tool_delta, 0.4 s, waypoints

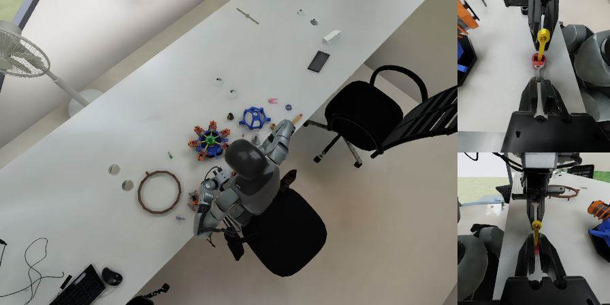R 28 1182 269, -78 28 -55, -58 0 82, 5. L -16 1202 239, 58 71 41, 58 0 -81, 6. Camera 1235, -1 95 30, 100 1 0

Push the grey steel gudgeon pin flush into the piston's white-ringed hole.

R500500500501500500495 L496501505502509498494
